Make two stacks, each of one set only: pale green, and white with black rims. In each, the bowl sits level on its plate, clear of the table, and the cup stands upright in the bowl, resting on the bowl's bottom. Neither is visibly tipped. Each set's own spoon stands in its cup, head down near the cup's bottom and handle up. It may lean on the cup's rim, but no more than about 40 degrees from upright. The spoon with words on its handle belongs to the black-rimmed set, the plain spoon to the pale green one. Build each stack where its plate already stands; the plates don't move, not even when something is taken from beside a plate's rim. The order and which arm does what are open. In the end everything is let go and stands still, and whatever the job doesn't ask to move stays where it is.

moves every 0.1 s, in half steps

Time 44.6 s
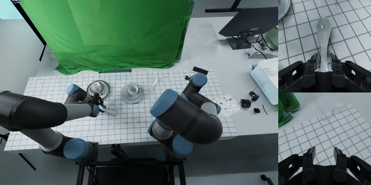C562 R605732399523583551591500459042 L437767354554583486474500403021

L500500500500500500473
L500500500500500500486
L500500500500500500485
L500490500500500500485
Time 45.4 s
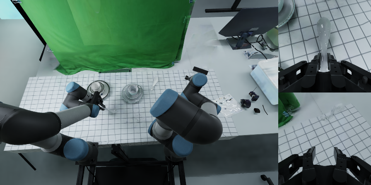C562 R605732399523583551591500459042 L438759354549587489479500402015

L535404526509476539490
L554402537509470549490
L562406541509468552490
L570416544505466554490
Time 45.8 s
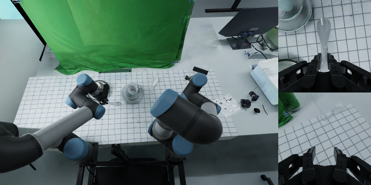C562 R605732399523583551591500459042 L446744360525597499494501400015

L571420545504466555490
L574428547499466556490
L576430546497466558490
L577434547493466557490
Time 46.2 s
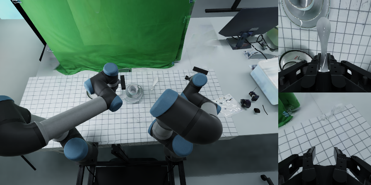C562 R605732399523583551591500459042 L459730368489599501516503401015

L580436546490466557490
L583440549487468555490
L585444550484468553490
L591452552482470549490
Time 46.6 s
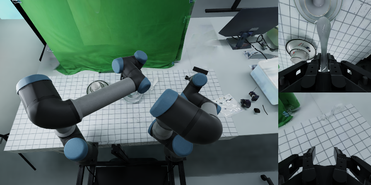C562 R605732399523583551591500459042 L476718378453587485537504407015

L594458554481470546490
L583490546483478537490
L567516537486482529490
L537534520490490517490
